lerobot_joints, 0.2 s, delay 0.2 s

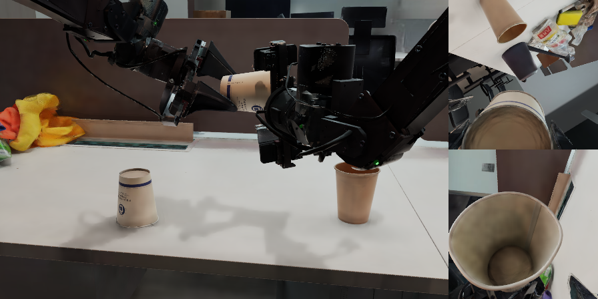R joints 44 83 35 51 17 84, 349 -31 227, 88 47 1, 5 -7 -100, 87. L joints -20 100 81 -19 47 -111, 392 15 226, 22 -88 -42, 84 -5 54, 55. Camera -325 -90 339, 95 16 -27, 16 -99 0
{"right_j1.pos": 44.3, "right_j2.pos": 83.4, "right_j3.pos": 34.6, "right_j4.pos": 51.2, "right_j5.pos": 16.7, "right_j6.pos": 83.6, "right_grip.pos": 99, "left_j1.pos": -20.5, "left_j2.pos": 99.9, "left_j3.pos": 81.5, "left_j4.pos": -19.5, "left_j5.pos": 47.4, "left_j6.pos": -111.0, "left_grip.pos": 63}

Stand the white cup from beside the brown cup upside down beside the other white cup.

{"right_j1.pos": 34.4, "right_j2.pos": 66.0, "right_j3.pos": 35.1, "right_j4.pos": 20.9, "right_j5.pos": 5.8, "right_j6.pos": 59.9, "right_grip.pos": 94, "left_j1.pos": -20.9, "left_j2.pos": 104.2, "left_j3.pos": 98.4, "left_j4.pos": -47.8, "left_j5.pos": 37.1, "left_j6.pos": -79.0, "left_grip.pos": 61}
